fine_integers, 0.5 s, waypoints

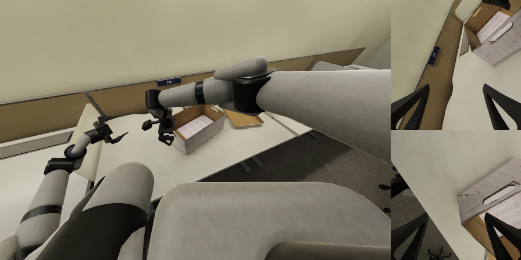R 431 193 208, 0 0 -100, 100 7 0, 89. L 460 430 264, 81 -55 -21, -47 -39 -80, 84. Base. Camera 63 62 641, 69 0 -72, 0 -100 0
43149,19315,20768,21414,22919,28,8947,46039,43017,26409,-16302,15972,-18243,8437,0,0,0

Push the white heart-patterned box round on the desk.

43150,19309,20765,21423,22913,28,8942,46041,43012,26403,-16323,15943,-18243,8437,2244,1201,-190
